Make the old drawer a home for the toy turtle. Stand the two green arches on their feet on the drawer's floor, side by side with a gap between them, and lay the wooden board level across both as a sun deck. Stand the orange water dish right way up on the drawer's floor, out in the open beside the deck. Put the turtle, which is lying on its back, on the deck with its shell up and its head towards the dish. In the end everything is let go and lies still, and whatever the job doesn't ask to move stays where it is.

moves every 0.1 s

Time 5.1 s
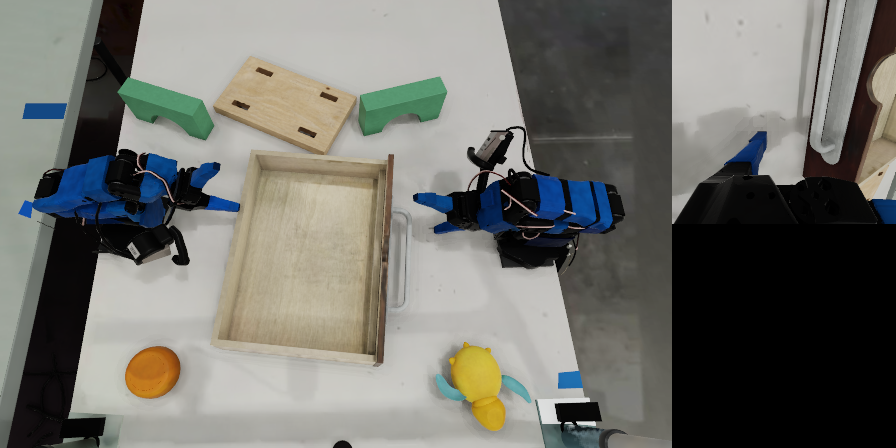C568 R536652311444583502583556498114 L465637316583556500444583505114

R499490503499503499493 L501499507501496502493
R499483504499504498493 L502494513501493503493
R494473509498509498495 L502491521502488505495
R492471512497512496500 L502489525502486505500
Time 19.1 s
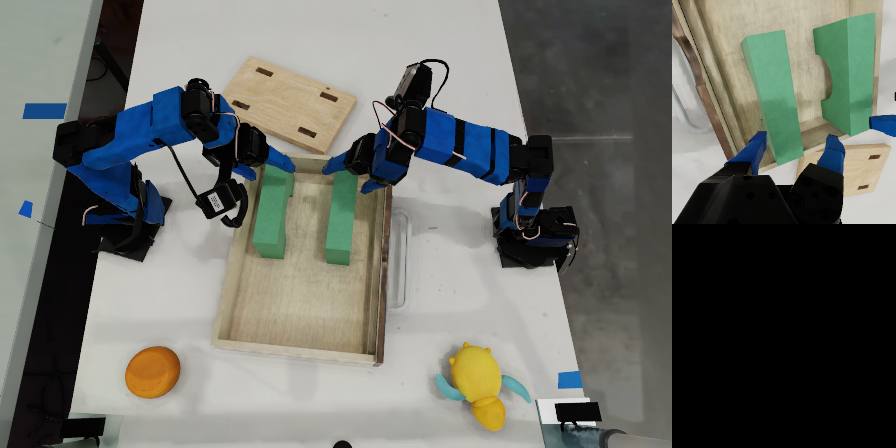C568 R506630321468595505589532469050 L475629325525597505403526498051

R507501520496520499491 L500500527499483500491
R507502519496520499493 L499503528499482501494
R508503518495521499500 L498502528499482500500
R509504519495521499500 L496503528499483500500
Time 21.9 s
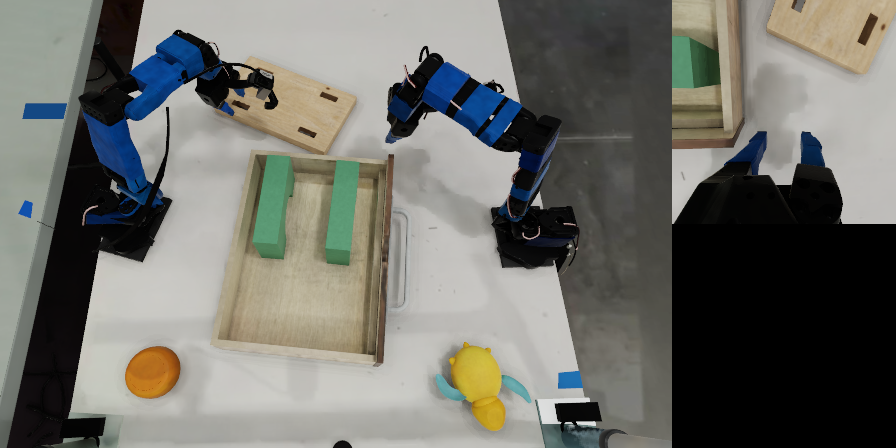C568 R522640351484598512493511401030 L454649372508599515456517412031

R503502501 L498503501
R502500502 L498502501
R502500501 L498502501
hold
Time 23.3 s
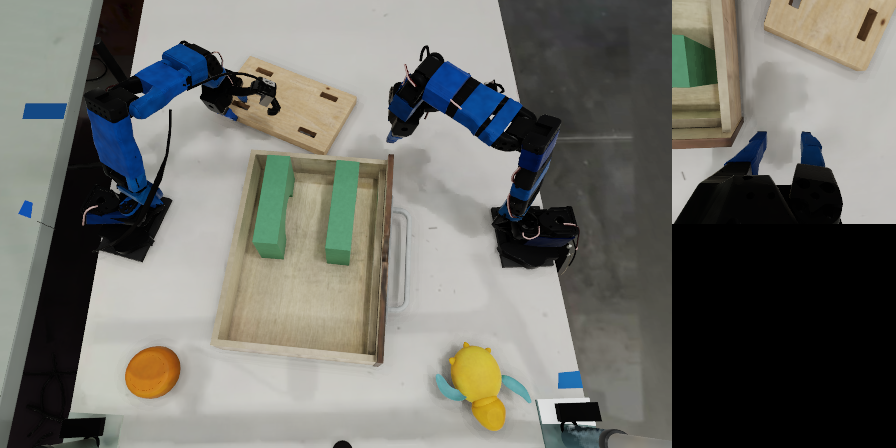C568 R522640351484598512491511401030 L455654373509598516458518411031

L499511497
L499513497
L498512498497500502486
L498511498496500502486
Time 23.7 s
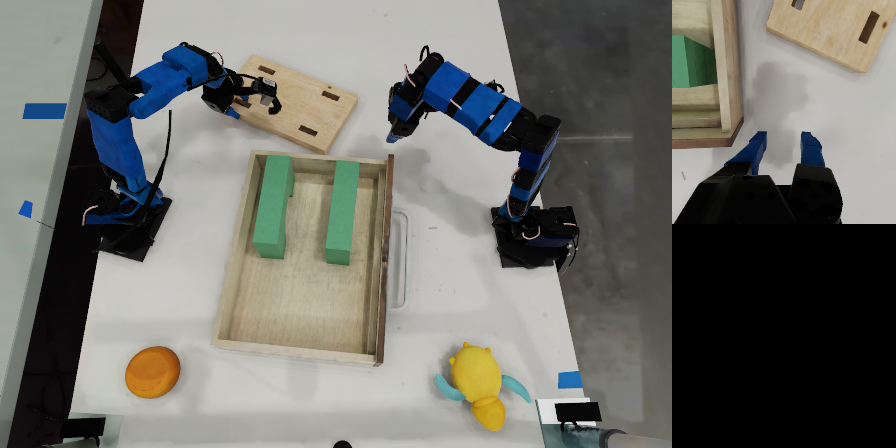C568 R522640351484598512491511401030 L455655374510598518458521412025

L498511497495500503478
L500505500498500502486
L499504499498500501486
L499504498498500501487
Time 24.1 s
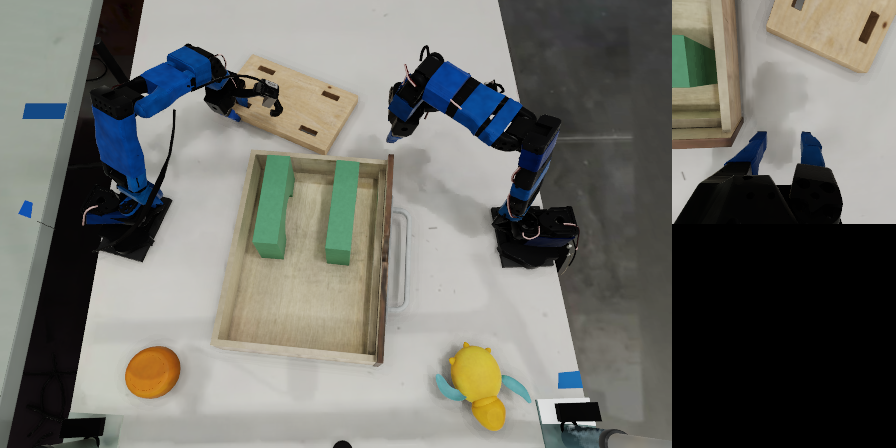C568 R522640351484598512491511401030 L455657374509598516458519411021

L499504498
L499504498
L499505498
L498505498
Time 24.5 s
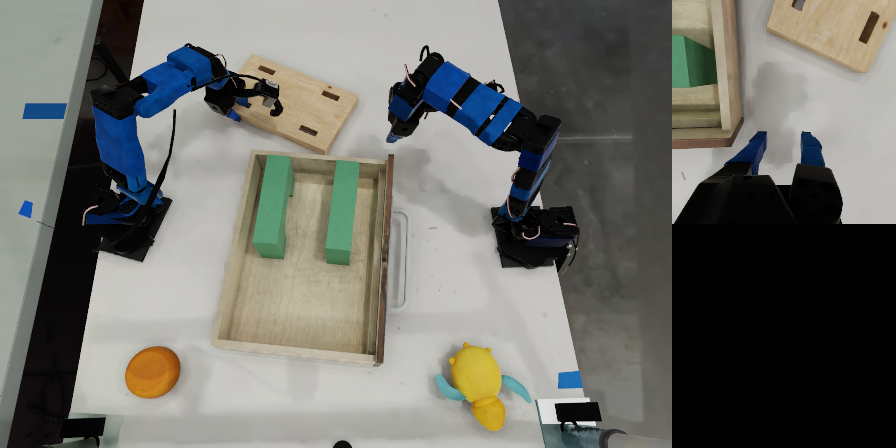C568 R522640351484598512491511401030 L455657374509598516458519411021

L499504498
L499503498
L499503498
L499503499
L499503498
L499502499
L499502499
hold
L499502499
hold
R499502501 L506501496499499500490
R499503502 L512501493499497499490
R497504503 L521501488499495497490
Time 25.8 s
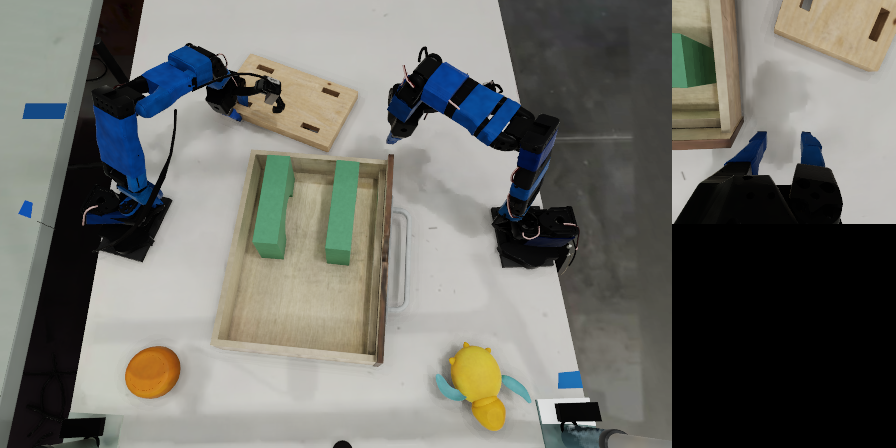C568 R522642351485598511491510401030 L456657375510598516465519408021

R496505503 L529501483498495497490
R496506504 L534501480498496497490
R497505504 L535500479499497496490
R496505504 L534500479499497496490
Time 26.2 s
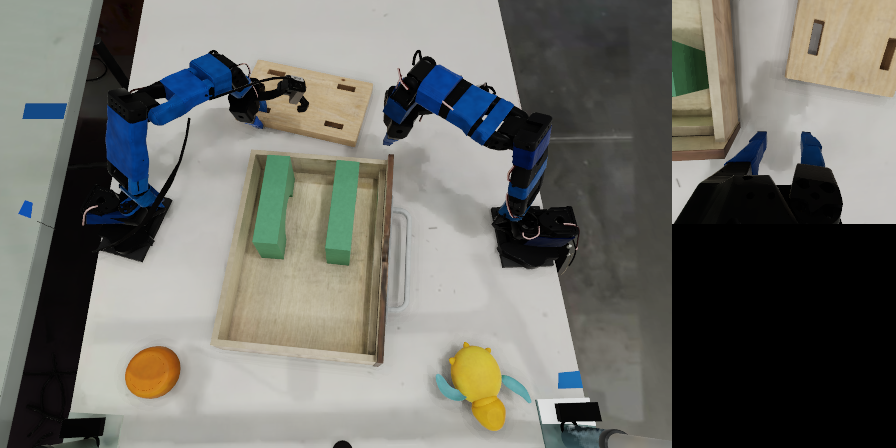C568 R521644352486598511491510401030 L465657371513598516478519404021

R496505504 L534500479499497496490
R497503503 L523499484
R497502503 L521499485500501497490
R497503503 L524499484500499496490
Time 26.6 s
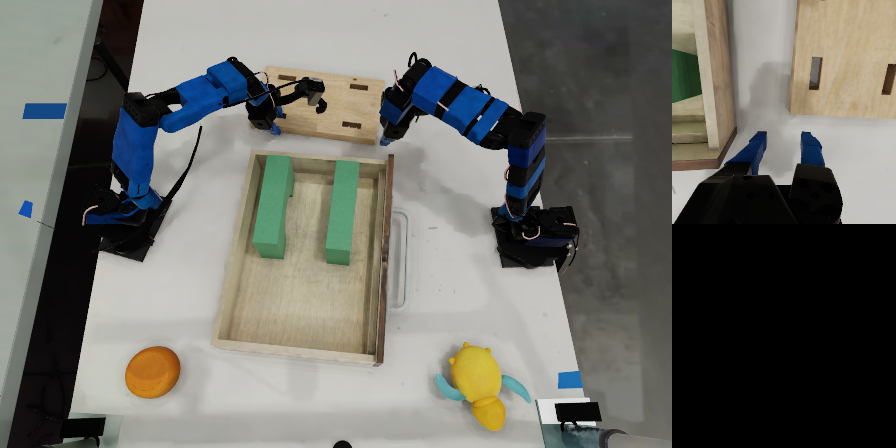C568 R520646353486598511491510401030 L474657367517597516489518402021

R498504503 L525499483499500496490
R498502502 L518498487500502498490
R498501502 L516498488500503498490
R498501502 L516498487500502497490
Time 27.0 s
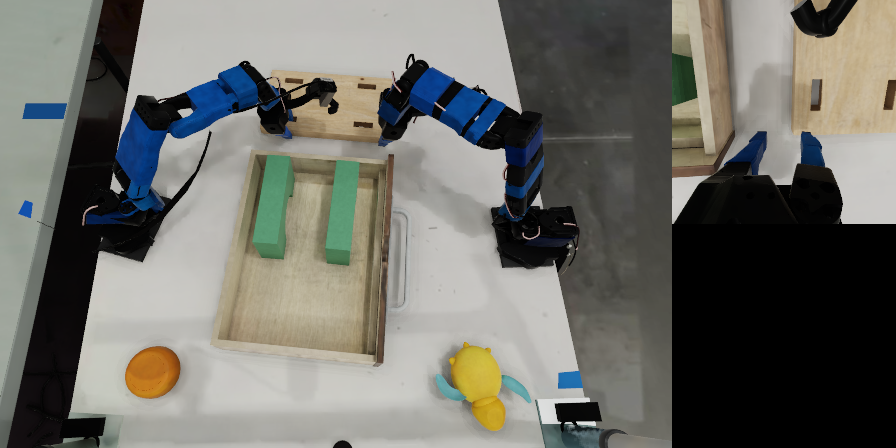C568 R520647353486598511491510401030 L479657365519597516494517402021

R498501502 L516498487500502497490
R498501502 L515498487500503498490
R498502502 L515498488500503498490
R498501502 L515498487500503498490
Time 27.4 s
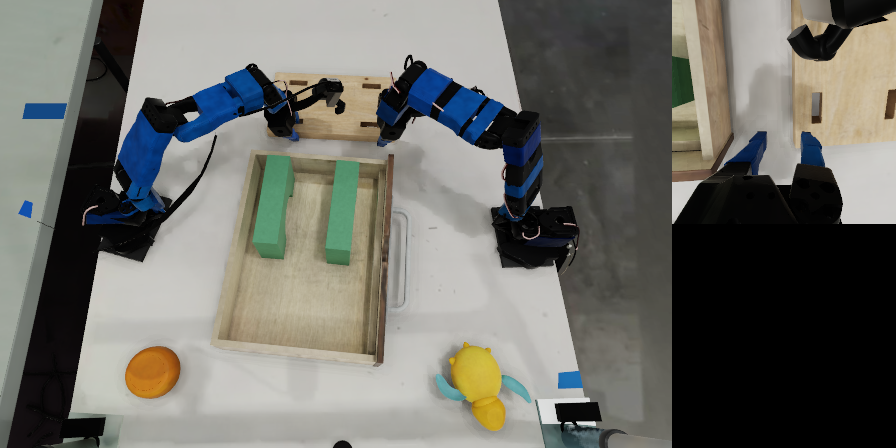C568 R519647354486598511491510401030 L482657364521597516497517401021

R498501502 L515498487500502497490
R498500502 L512498488500503498490
L509498489501504499490
L508498490501505499490
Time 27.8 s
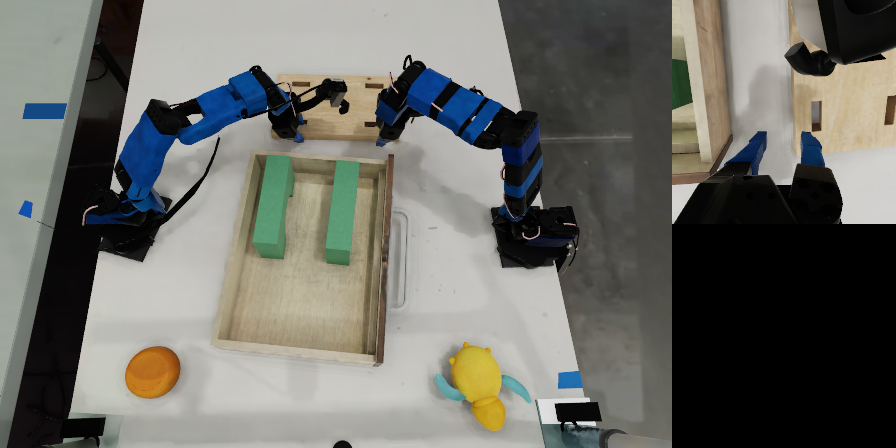C568 R519647354485598511491510401030 L484657363522596516499517401021

L507499489500505500490
L507498490500505500490
L507498490500505500490
L507498491501504499490
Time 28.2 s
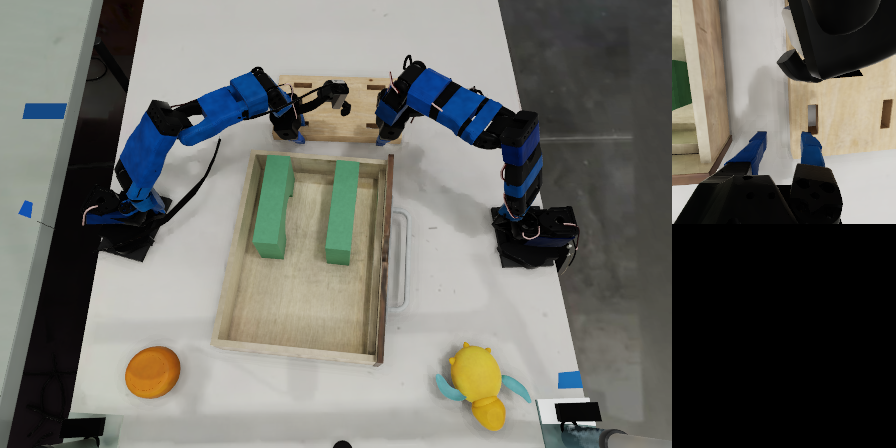C568 R519647354485598512491510401030 L485657362522596516498517401021

L504498494501503499490
L501499497
hold
L501499499
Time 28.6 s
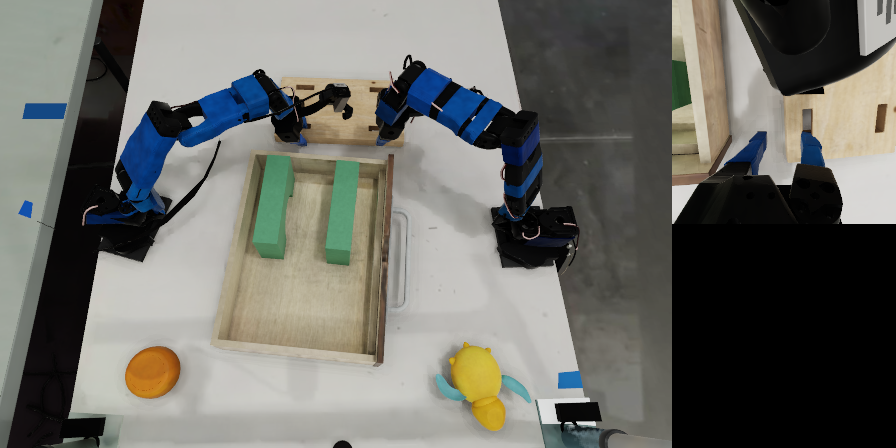C568 R519647354485598512491510401030 L485657361523596516496517402021

hold
hold
hold
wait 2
R499510504501499500500
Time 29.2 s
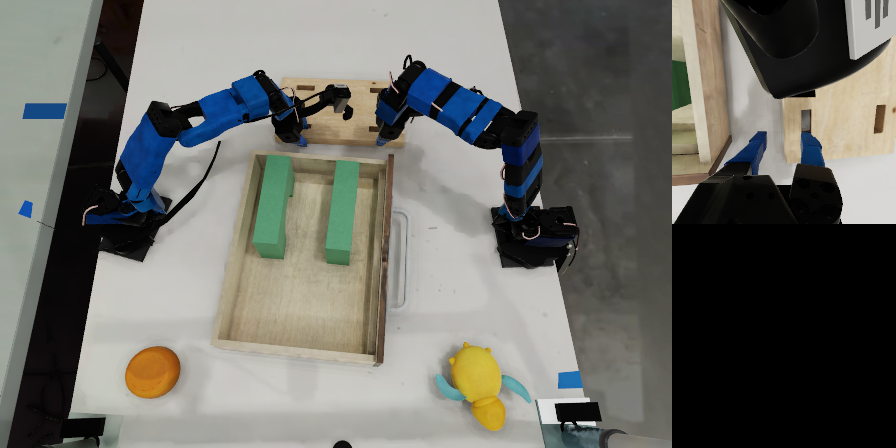C568 R518648355484598513490511401030 L486657361523596516496517402021

R498518508501498500500
R499518507500497499500
R501511503500497499500
R501509501
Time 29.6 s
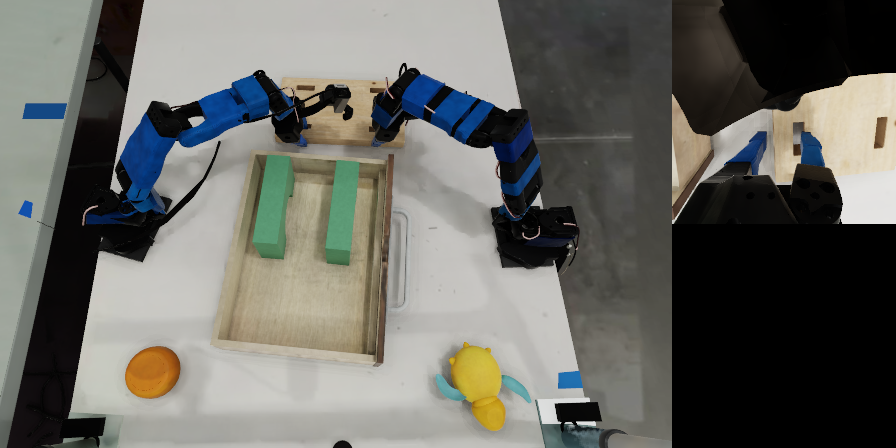C568 R517653358483597514492513401030 L486657361523596516496517402021

R501511499
R502511498
R502511498
R502511498
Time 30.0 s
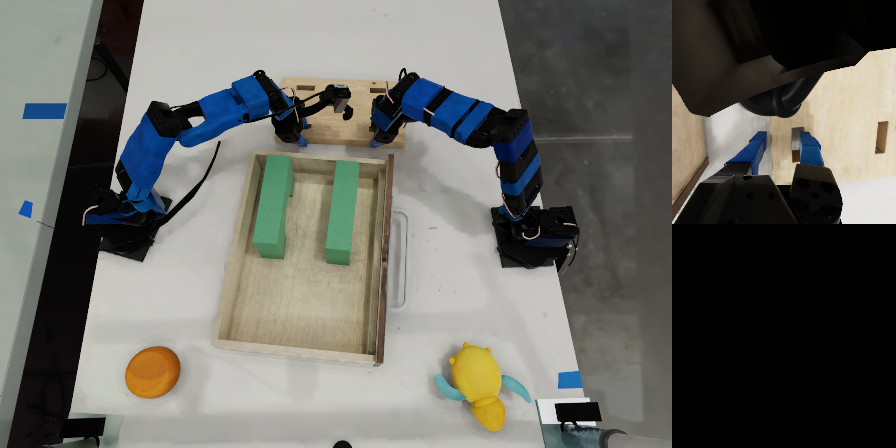C568 R517655358481597516492514401029 L486657361523596516496517402021

R503511497498500497500
R504511498497500497487
R504510499497500496487
R504510499497499496481
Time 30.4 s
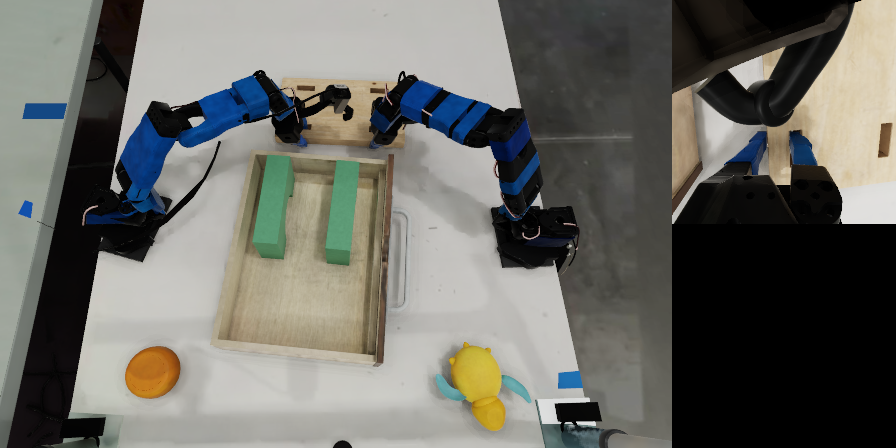C568 R517657359481597516491514401020 L486657361523596516496517402021

R503504501498499498486
R504505500498499497486
R503505499498499498486
R503505499
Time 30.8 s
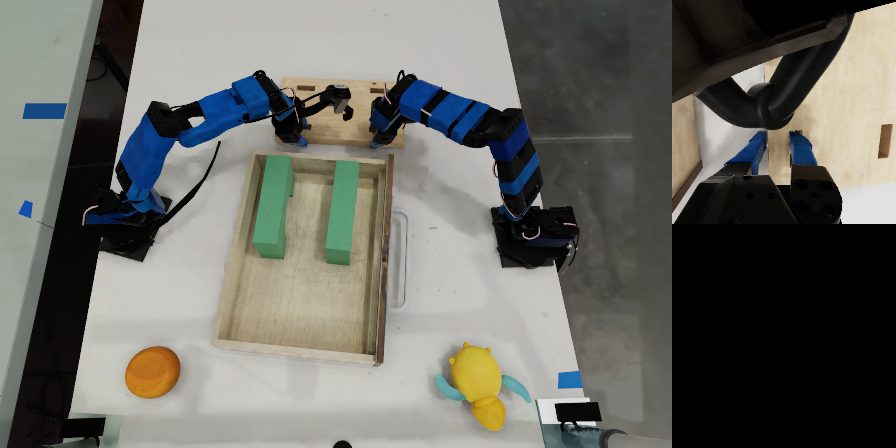C568 R517657359482597515492514401020 L486657361523596516496517402021

R504505499
R504505499
R504505499
R503504499
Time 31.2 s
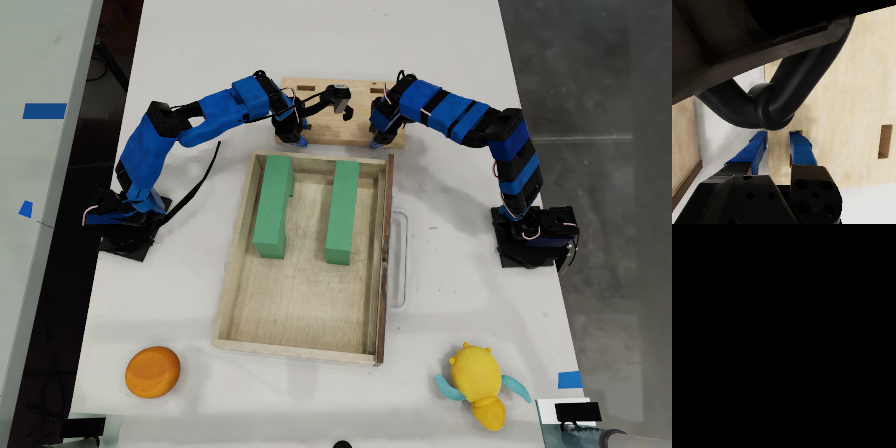C568 R517657359482597515493514401020 L486657361523596516496517402021

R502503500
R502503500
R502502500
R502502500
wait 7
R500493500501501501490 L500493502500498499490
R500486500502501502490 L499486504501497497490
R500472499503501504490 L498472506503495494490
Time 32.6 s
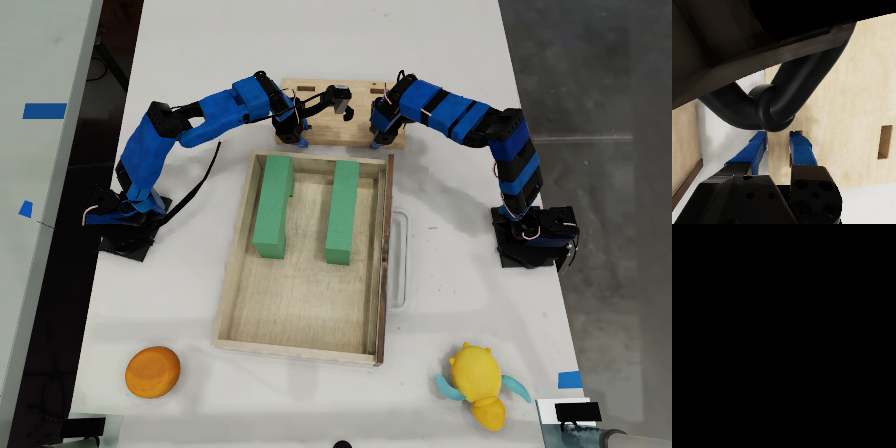C568 R517657359483597515494514401020 L486657360523596515496517401021

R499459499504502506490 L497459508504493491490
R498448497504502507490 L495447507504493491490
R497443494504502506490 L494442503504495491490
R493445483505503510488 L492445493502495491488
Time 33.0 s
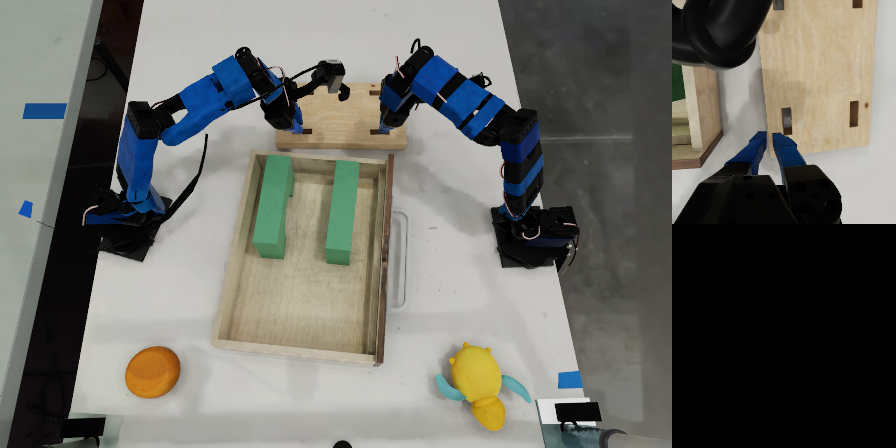C568 R519640357481597516489514402004 L484640357528594517499518402006

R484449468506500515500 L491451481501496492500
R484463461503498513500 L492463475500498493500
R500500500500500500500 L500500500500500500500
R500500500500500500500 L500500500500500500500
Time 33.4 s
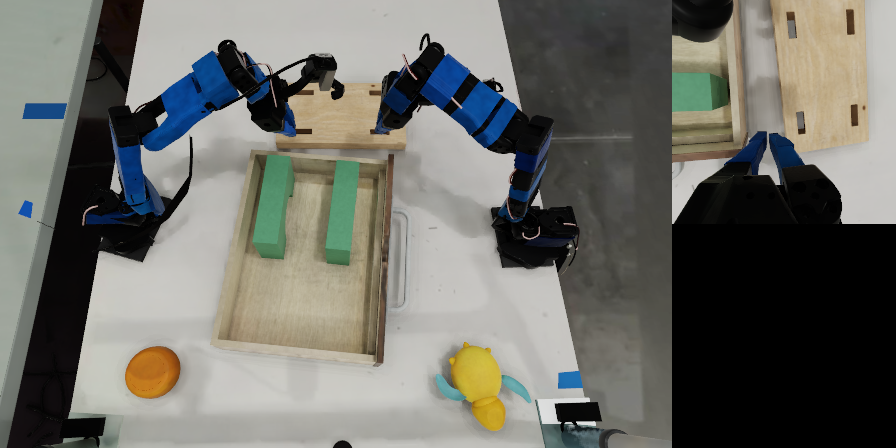C568 R518634352477596517486514402002 L483633349529595514497516401003

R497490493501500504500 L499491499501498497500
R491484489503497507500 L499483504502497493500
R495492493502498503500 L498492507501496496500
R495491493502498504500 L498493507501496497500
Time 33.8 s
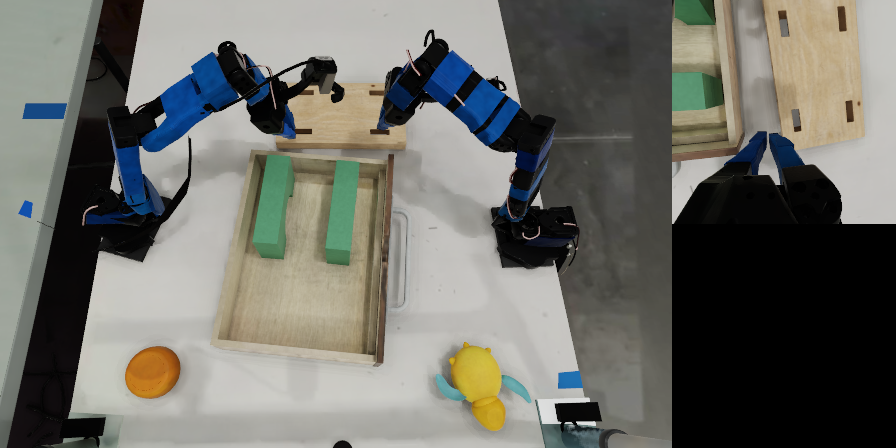C568 R518632352475595518485515402002 L484632348530594515496516401003

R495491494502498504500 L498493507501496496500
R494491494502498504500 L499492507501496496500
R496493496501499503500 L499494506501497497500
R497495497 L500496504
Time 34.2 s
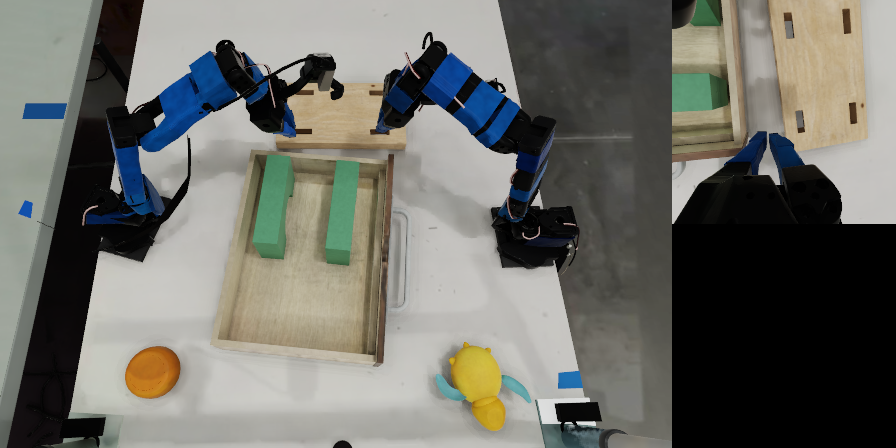C568 R517632350474595518486514402002 L484631348532594515497517402003

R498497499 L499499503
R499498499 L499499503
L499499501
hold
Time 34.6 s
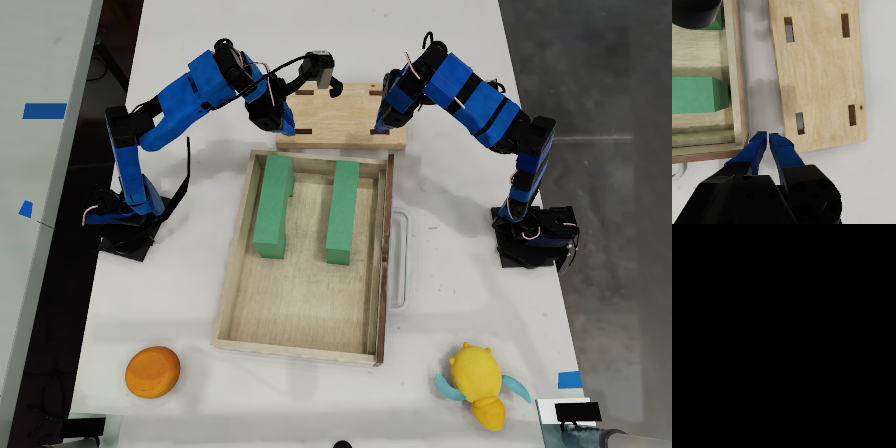C568 R517631350473594518486515402002 L483630348532593516498517401003

hold
hold
R502513504500498497509 L501512507499499502509
R503525509499497495509 L503526513498498505509
R504530511499497494516 L502532514498497507515
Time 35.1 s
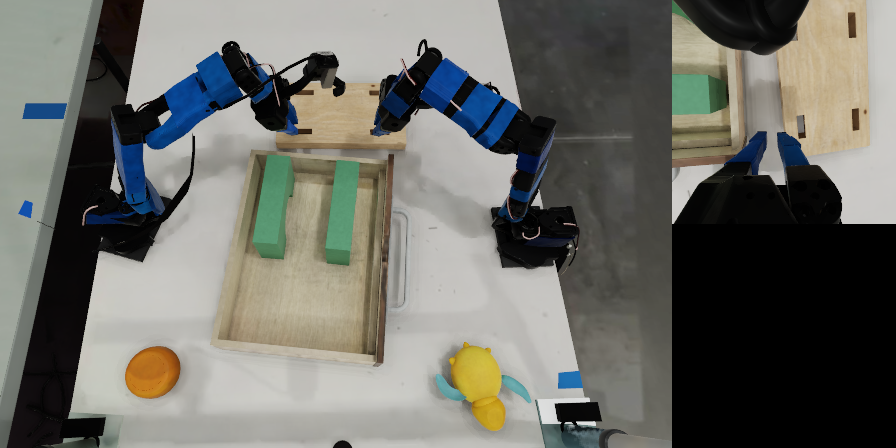C568 R516636351474595518490515402011 L484636352529594516502516401012

R504525509499497495511 L502527511498499505511
R505521508498498495507 L502521509499499504507
R503512506499499497500 L501513505499500503500
R503510506500499498510 L501508504500500502510
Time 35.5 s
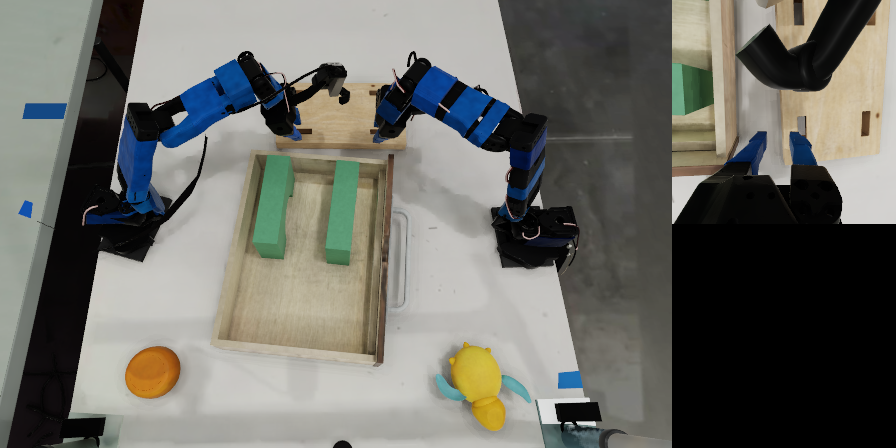C568 R517642352479597515494514401020 L484643354524596514504514401021

R503511506500499498510 L502510505499500502510
R503512506499500498506 L501512505499500503506
R503510505 L501508504
R503508505500499499500 L501508503
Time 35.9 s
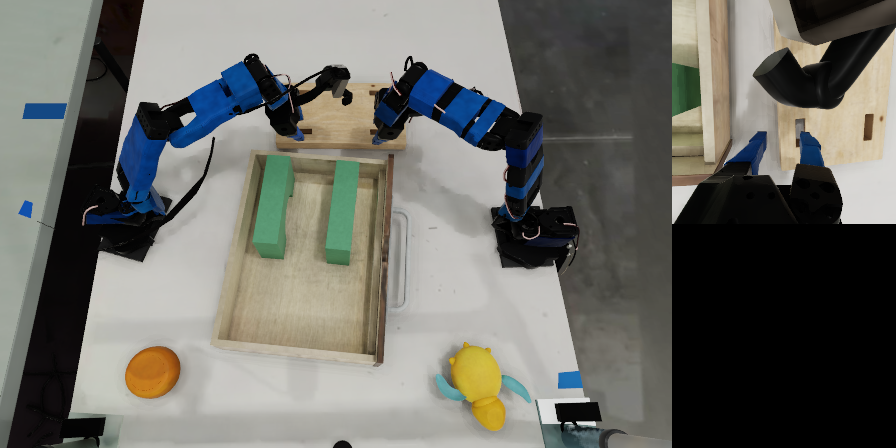C568 R517646354480597515495514401029 L485646356523596514505513401029

R503508505500499498500 L500508503499501502500
R504509505 L501508503
R503507505500500499500 L501508503500500502500
R503506503 L499506501
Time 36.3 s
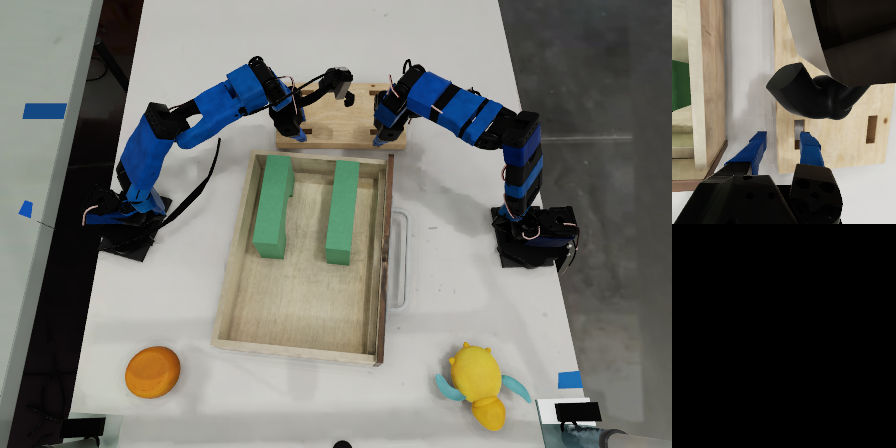C568 R517648354482597514497514401029 L486649358522597514505513401029

R502503503 L499502500
R502502504
R502502503
R502501503
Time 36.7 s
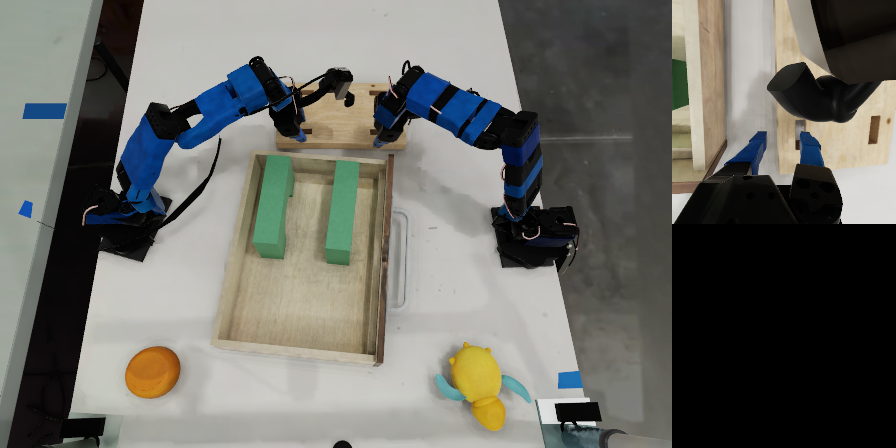C568 R518649355482598513497513401029 L486649358522597514505513401029

R502501503
R502501502 L499502500
hold
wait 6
R500510501499500499500 L501510499500501501500
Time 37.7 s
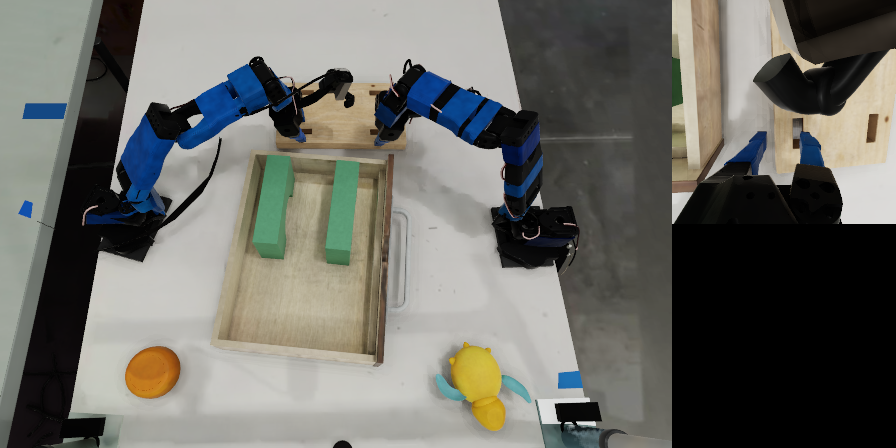C568 R518649355483598514496513401029 L485649358521597513504513401029

R500517501 L501517498
R502518500 L500517497500502501500
R502514500 L501513497
R502512499 L501511498
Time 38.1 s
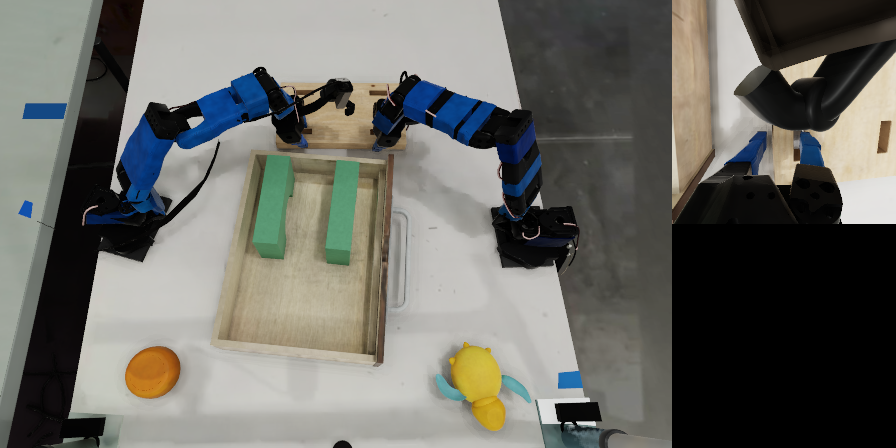C568 R518655356482597514497514401029 L486654358523596514503514401030

R502511498 L499513497
R502511498 L498515496498501503500
R502509499 L497517496498501504500
R502506499 L497516496498501504500
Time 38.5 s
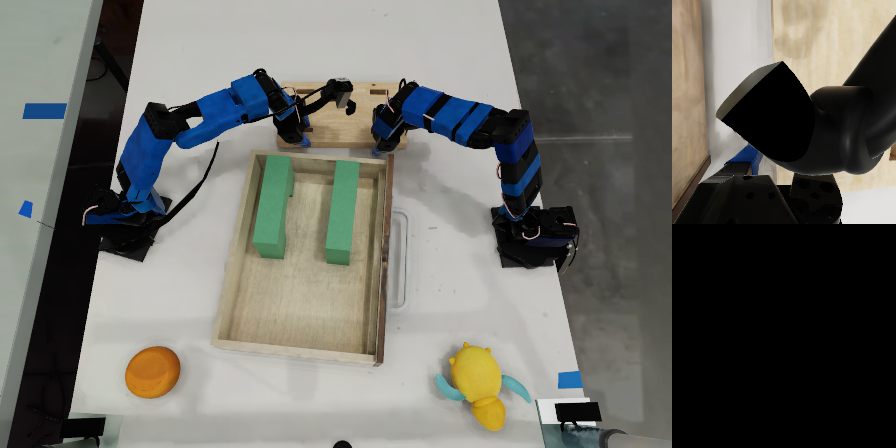C568 R518658356483597514496514401029 L487654359526595516503516401030

R501504500499500499487 L496516496498501504487
R501503502499500499487 L495516498497501505487
R501503502499500498479 L494516499497500506479
R501504500498499497483 L497508500498500504486
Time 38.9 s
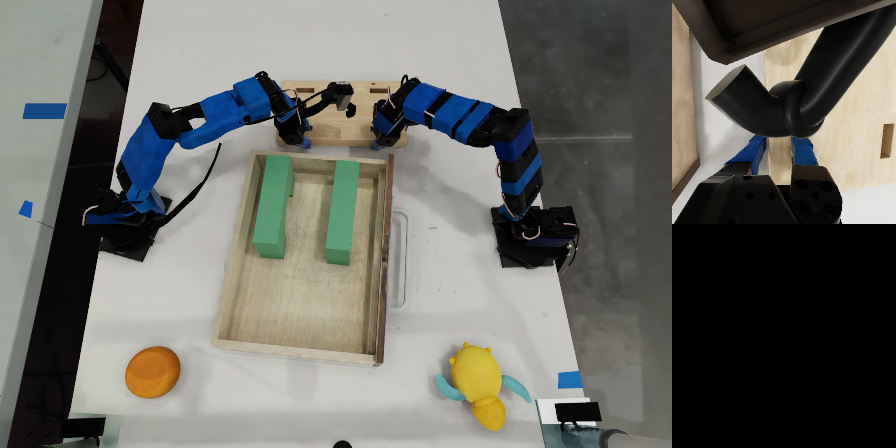C568 R517657359481597516495516401022 L487656359524596515503515401021

R502506497497499497485 L497509498498501503486
R502506495497499497485 L497508497498501503486
R502505495498499497485 L496509497498501504490
R502505496498500498490 L497509497498501503490
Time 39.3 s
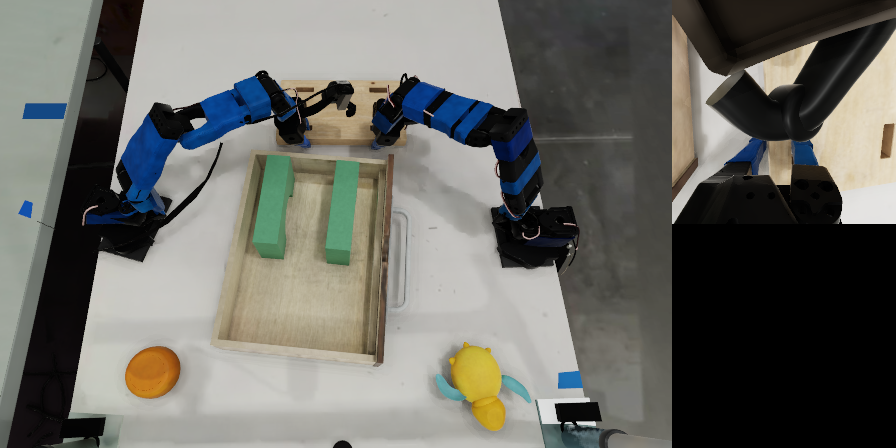C568 R517658359481597516496516401021 L487656360524596515503515401021

R502504496498500498490 L497509497498500503490
R502504497 L497508497498500503490
R502504497 L497507498498500503490
R502503498 L498506498
R502503498 L498505498
R502502498 L499504498
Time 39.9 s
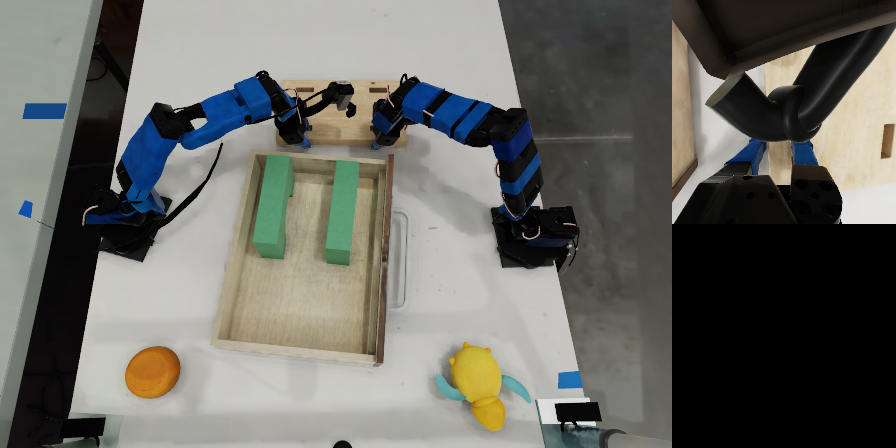C568 R517658359481597516496516401021 L487657360524596515503515401021

R501502499 L499504499
R501502499 L498504499
R501502499 L498503499
L499503499
L499503499
R501501499 L499502499
L498502500
L499502499
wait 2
R501494500500500500490 L499495500501500499490
R501488501501500501490 L499489501502499497490
R501484502502500502490 L499485502502499496490
R500480502503500503490 L499480502503499495490
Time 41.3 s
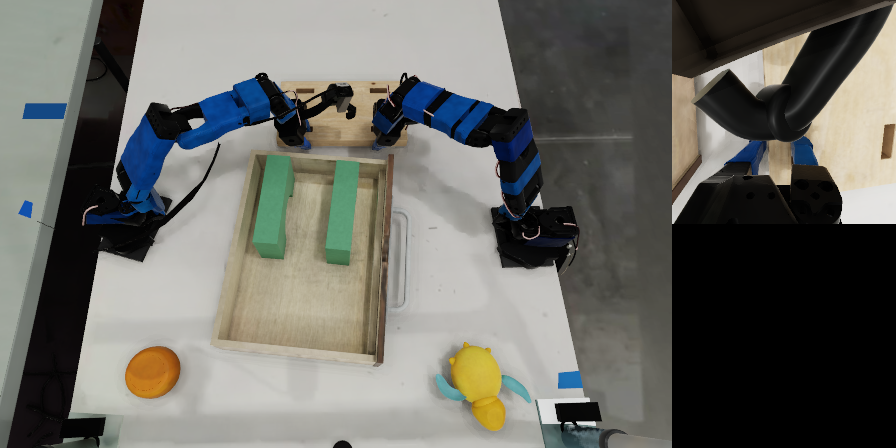C568 R518657358482597515497515401021 L487656358525595516502516401021

R499478503504500504490 L499476505503498494490
R500476504504500505490 L498473508504496493490
R500480506504501505490 L499475510504496493490
R500484507504501504490 L499479511503496494490
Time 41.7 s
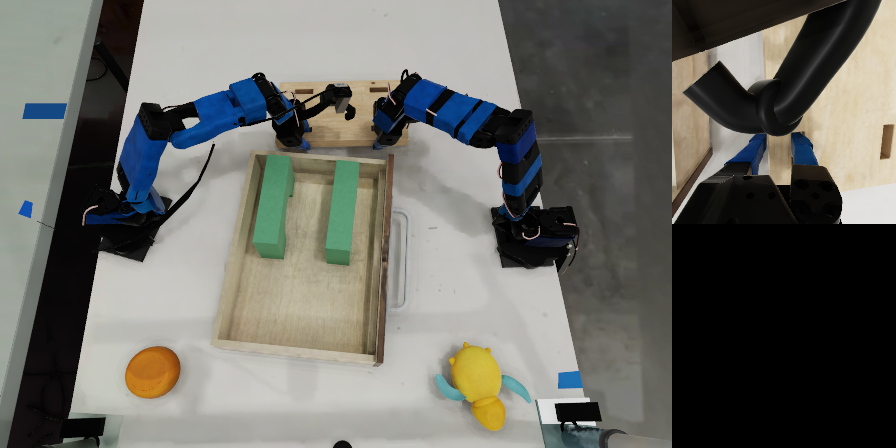C568 R518654357482597514498514401021 L487654357527595516501516401021

R500486507504502504490 L498482511503496495490
R500487507504502504490 L499482511503496495490
R500486507504501504490 L499482511503496495490
R500486507504501504490 L498481511503497495490
R500490507503502504490 L499484510503497495490
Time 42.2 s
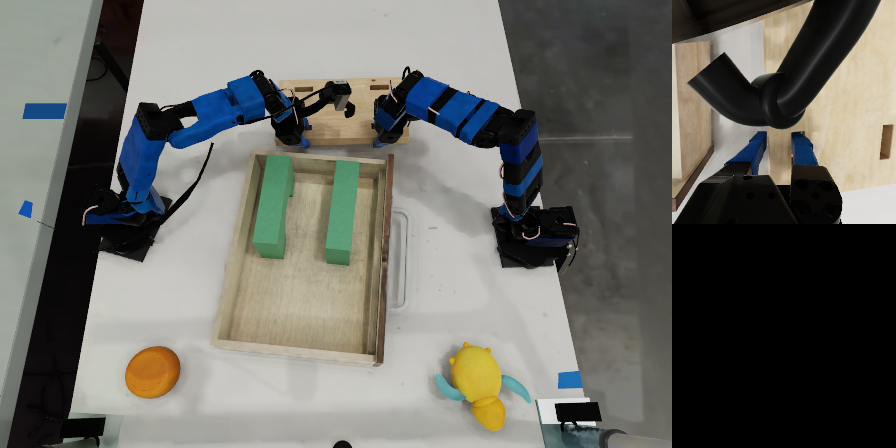C568 R518653357481597515499515401021 L487653357527595516501517401021

R500494506502502503490 L499489509502497496490
R500495505502502502490 L498492508502497497490
R500497504 L499494506501498498490
R500498503 L499496505
